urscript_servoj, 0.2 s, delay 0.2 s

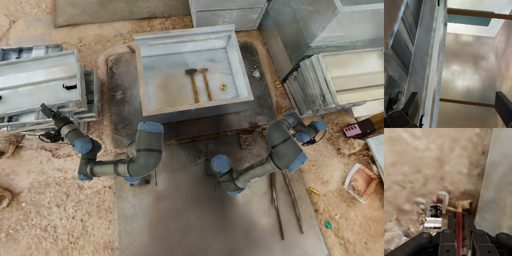R joints -155 -125 -91 -54 90 -258, 162 -933 23, 0 0 -100, -20 98 0, 16. L joints -6 -68 -139 22 47 -93, 357 637 468, 76 65 -6, -2 12 99, 88. Camera -110 -13 1374, 30 -9 -95, -11 -99 5
servoj([-2.7018, -2.1791, -1.5922, -0.9392, 1.5721, -4.4945]) # right
rq_move(209) # right
servoj([-0.1123, -1.1909, -2.4241, 0.3829, 0.8242, -1.6274]) # left
rq_move(0) # left

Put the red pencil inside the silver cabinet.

servoj([-2.7017, -2.1897, -1.5972, -0.9272, 1.5719, -4.4944]) # right
rq_move(210) # right
